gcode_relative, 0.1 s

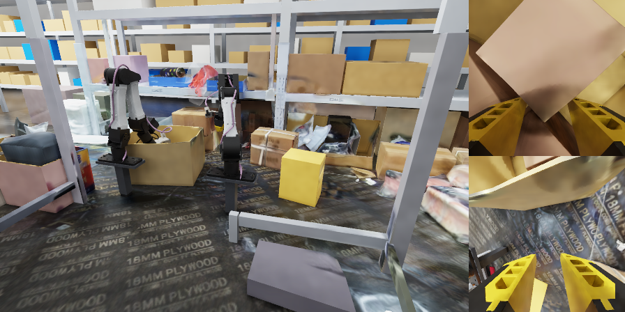R 375 -88 259, -28 17 -95, 96 6 -27, 35. L 247 220 106, 42 -19 -89, -51 -86 -6, 60. Camera -907 -541 665, 89 25 -38, 28 -96 0

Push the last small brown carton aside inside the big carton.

T1 G91 G1 X0.8 Y-13.2 Z0.3 A-0.7 B0.7 C-1.9 S35.9
T2 G91 G1 X7.0 Y-4.4 Z2.0 A-0.3 B-1.0 C-0.9 S60.1
